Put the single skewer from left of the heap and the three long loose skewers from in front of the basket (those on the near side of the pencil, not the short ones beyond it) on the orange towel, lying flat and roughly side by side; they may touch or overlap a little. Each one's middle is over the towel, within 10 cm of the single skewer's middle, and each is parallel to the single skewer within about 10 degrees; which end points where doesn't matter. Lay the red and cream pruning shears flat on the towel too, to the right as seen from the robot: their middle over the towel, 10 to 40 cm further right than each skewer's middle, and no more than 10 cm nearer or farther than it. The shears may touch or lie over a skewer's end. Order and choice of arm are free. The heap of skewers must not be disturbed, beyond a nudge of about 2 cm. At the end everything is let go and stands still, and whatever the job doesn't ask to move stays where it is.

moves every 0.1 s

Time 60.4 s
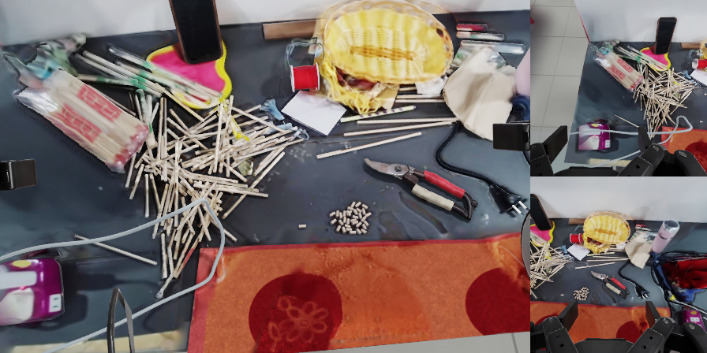C566 R582668341497588548600499509088e579622190 L425668328495589546599501510088e456622181

R499511503498496499484 L503514506498495499460
R498523506496493498484 L505527512496489497460
R497532509495489497486 L507539517494485496460
R497537512495488496500 L508545521493483496460
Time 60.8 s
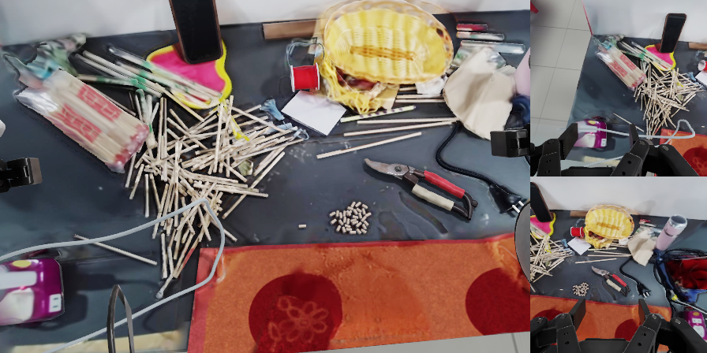C566 R581674342495590544599498514072e580619193 L426675330493590542598499519064e457618185

R498536514495487496500 L508544522493482496460
R498537514495487496500 L509544523494482495465
R498537515495486496500 L509543524494481495474
R498537515495486496500 L509542523494482495483
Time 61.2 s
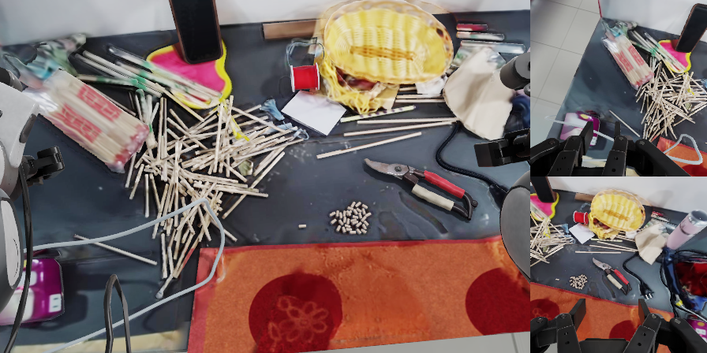C566 R580685345493592538596497526072e583612200 L429689335489593534593498536027e459609196

R498538515495486495500 L509542523494482495492
R498538515494486495500 L509542524494482494500
R499537515494486495500 L509540525494482494500
R499538515494486495500 L509539527494482494500
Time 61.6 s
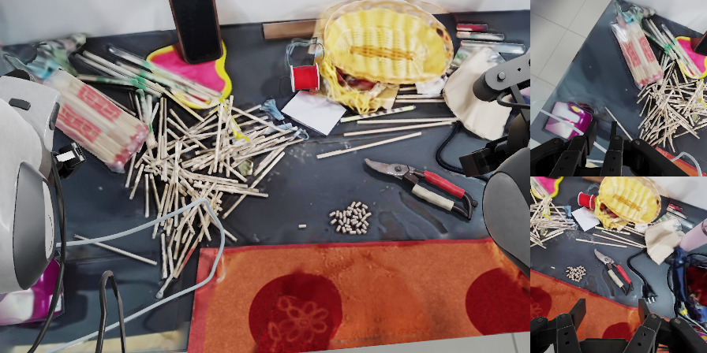C566 R579697347492595530592495539072e585605211 L431702339488596526586497551023e459601211

R499538517495485495500 L510540529494481494500
R500536517495486496500 L511539529494482494500
R500537518494485495500 L511541528493481494500
R500538520494485495500 L511543527493480494500
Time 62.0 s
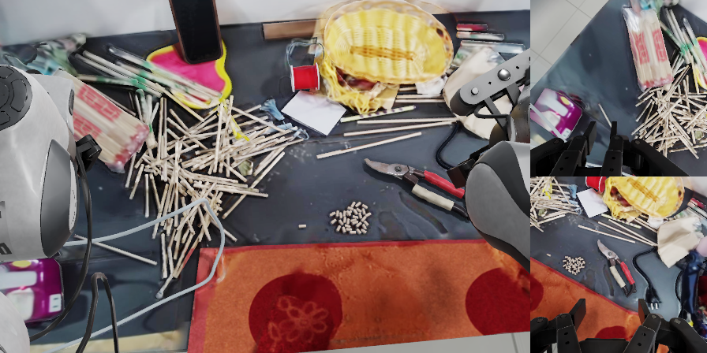C566 R577709349492597523586495551072e586599225 L434715344488598517575497566023e458596228

R501534520495486495500 L509538525494482495500
R501536521494486495500 L508540521494483495500
R501537521494486495500 L506542518494483496500
R501535521495486495500 L504540515495484496500
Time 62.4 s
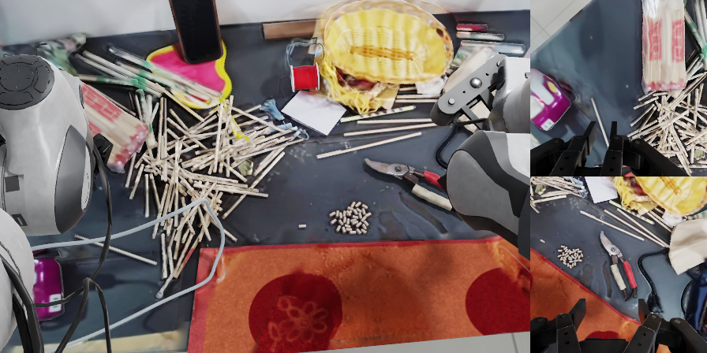C566 R577721352493599516578495562072e586595240 L436727347491599508562499579023e453594245

R500536521495486495500 L504542510495484496500
R499537522494486496500 L503544506494483496500
R499536521494487497500 L503543502494483497500
R499536522494488497500 L503542498495484497500
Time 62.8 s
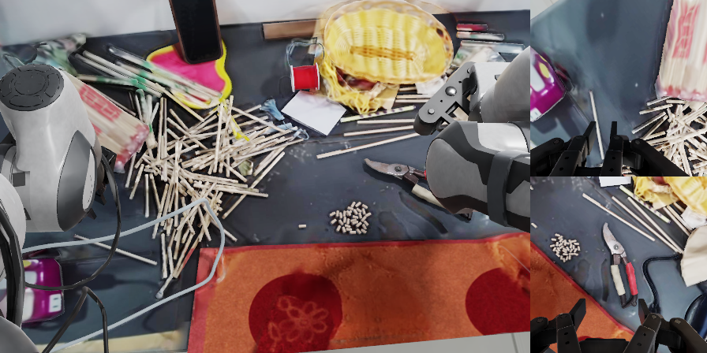C566 R576732355496600508569497572072e582594256 L437741345494600500547503588023e447596258

R499534522495488497500 L503539495496485497500
R499530520496489497500 L503533494496487497500
R499524518497491497500 L501526496497489498500
R499519517498493498500 L500518495499493499500
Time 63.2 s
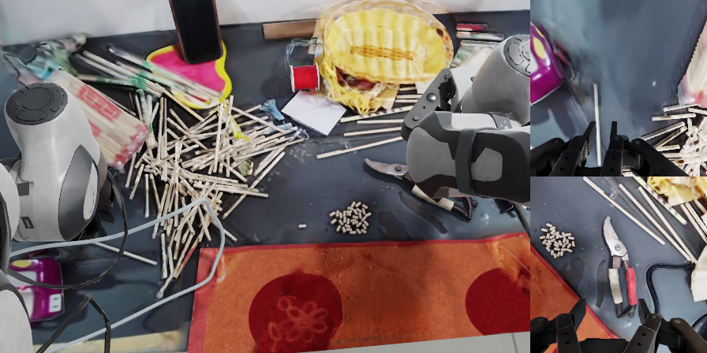C566 R576741358499600502561499579072e577596269 L438751341499600494536506593023e442598266

R499514515499494499500 L499511495500496500500
R499511514500495500500 L498507494
R499508512500496500500 L497505493
R498507511500496500500 L497504492
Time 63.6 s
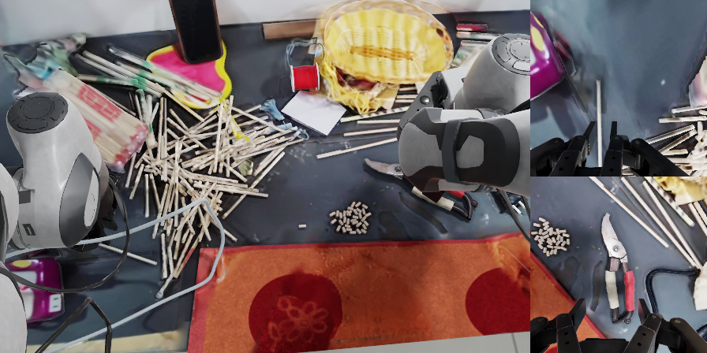C566 R576745359500600500558500582072e575597275 L439754339500600493534506594023e441599269

R497506511500497500500 L497503492
R496505511500497500500 L497503492
R496506511500497500500 L497503492
R496504510 L496501494
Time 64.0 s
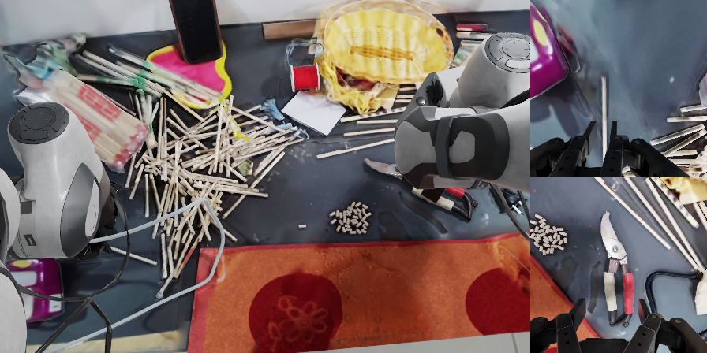C566 R576747360501600499556501583072e574598278 L439756337500600493534506594023e441599269

R497502509 L496499497
R497500509 L496498500
R497498508 L496497501502500502500
R496497508 L496497501502500502500
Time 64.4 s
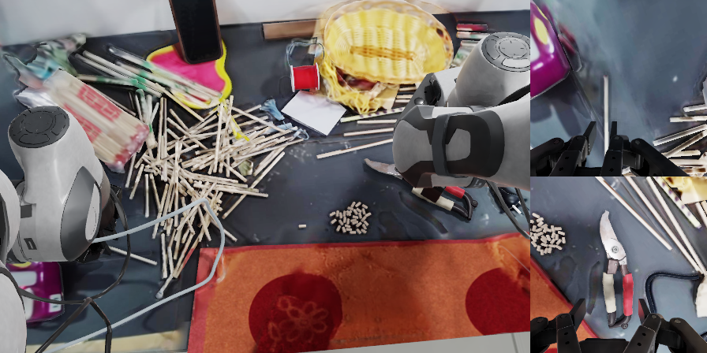C566 R576748360502600498555501583072e573599279 L439756336500600493534506594023e441599269

R496497508 L496497501
R496497507 L496497500
R496498507 L496497500
R496498507 L496497500
R496498507 L496497500
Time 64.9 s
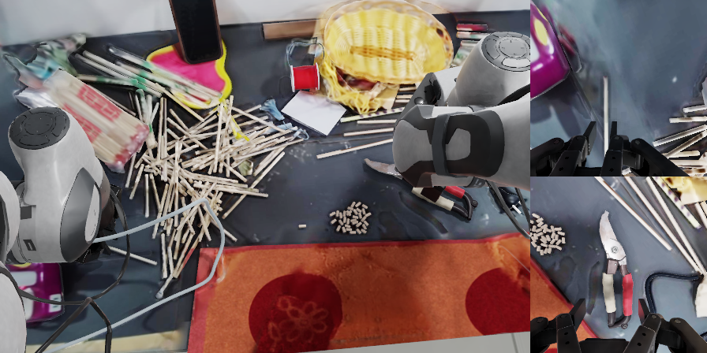C566 R576748360502600498555501583072e573599279 L439756336500600494534506594023e441599269

R496498507 L497497500
R496498507 L497497500
R497498506 L497497500
R498499504 L497497500
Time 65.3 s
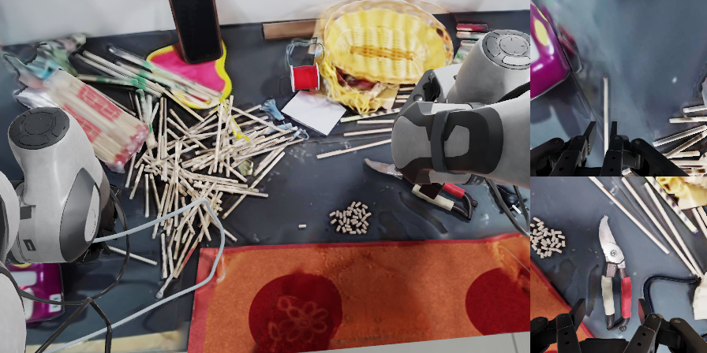C566 R575748362501600499555500584072e573599279 L439756336500600494534506594023e441599269

R500500502 L497497500
R500500501 L498497500
L498497499
L499497499
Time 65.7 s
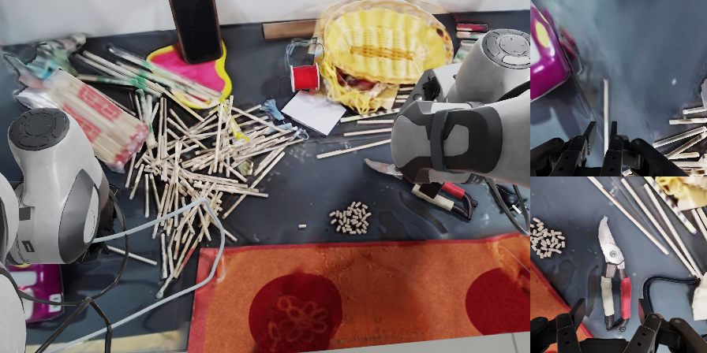C566 R575748362501600499555500584072e573599280 L438756336499600494533506594023e441599268

L499498499
L499498500
hold
hold
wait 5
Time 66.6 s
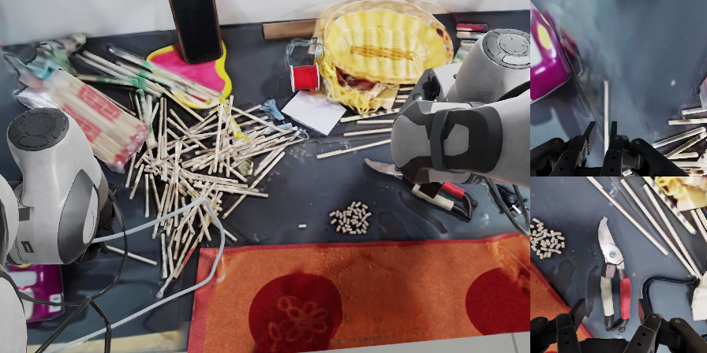C566 R575748362500600499555500584072e573599280 L438755336498600495533505594023e441598268

hold
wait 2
R501511501 L501507499
R501519502 L500513499
R502522502500501500500 L501515499
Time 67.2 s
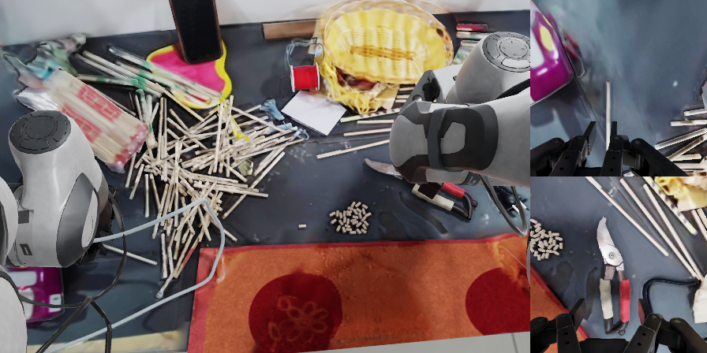C566 R575750362500600500555500584072e572600282 L437756336497600495534506594023e441598268

R502524501 L502516500
R503521501 L503514501
R503518502 L503513502
R503512502 L503510503
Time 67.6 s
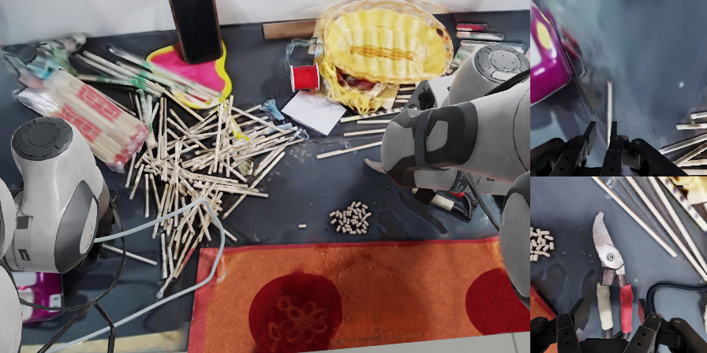C566 R575756362500600500555500583072e569602287 L437758335497600495533506594023e440599270

R503509502 L503509504
R502508502 L503509504
R502508501 L503509504
R502507501 L503509504
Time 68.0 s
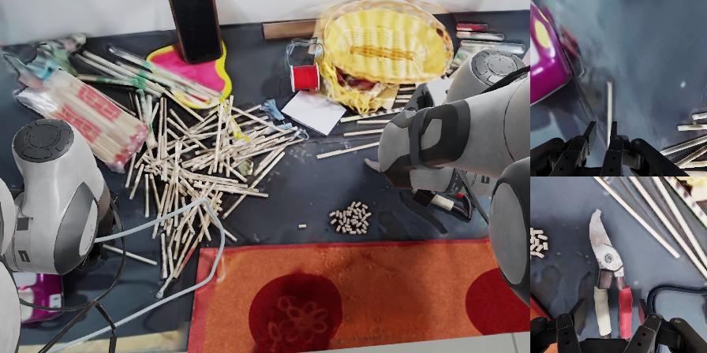C566 R575759362500600500555500583072e569603290 L437759335497600495534506594023e439600271

R502507501 L503510504
R502507501 L503510504
R502505501 L503510504
R502503501 L503509505
